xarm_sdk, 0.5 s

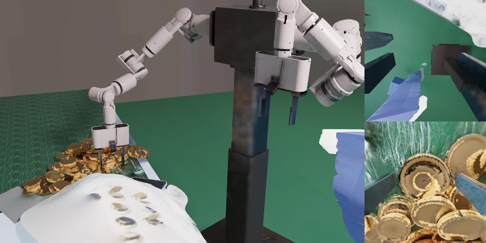R 472 -410 43, 0 0 -100, 91 -41 1, 89. L 422 409 469, 1 -1 -100, 2 -100 1, 94. Base. Camera 1405 1050 868, -64 -68 -34, -73 68 0
right.set_servo_cartesian([472.3, -410.4, 42.8, 179.7, 0.1, 65.8])
right.set_gripper_position(808)
left.set_servo_cartesian([421.7, 409.0, 469.3, 179.5, -0.3, 1.4])
left.set_gripper_position(850)
base.move(0.0, 0.0, 0.0)

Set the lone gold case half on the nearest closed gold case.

right.set_servo_cartesian([471.5, -410.2, 100.9, 179.8, 0.1, 65.7])
right.set_gripper_position(848)
left.set_servo_cartesian([421.7, 409.1, 469.3, 179.5, -0.3, 1.5])
base.move(-0.1, -0.1, 0.0)
